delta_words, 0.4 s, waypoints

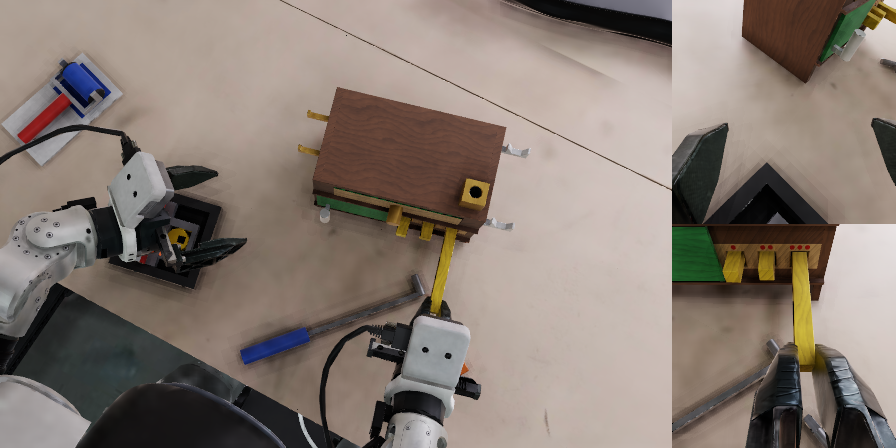R 97 779 65, 21 51 84, 97 -1 -24, 10. L -119 780 170, 87 39 28, 41 -27 -87, 82. Camera 832, 0 98 19, 100 0 0

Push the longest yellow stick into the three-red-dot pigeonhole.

R right 2 up 2 away 9 tipaway 1 close 10 L right 0 tipaway 0
